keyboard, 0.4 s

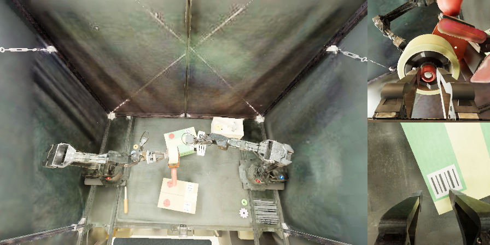R 78 1021 324, -38 92 6, 9 -3 100, 36. L -86 878 232, 98 6 21, -14 90 41, 23. Camera 1137, 1 90 44, 100 -1 0

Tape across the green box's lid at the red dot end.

R> d24 s42 q12 l4 z18 L> d9 r14 w9 i13 e2 j8 x23
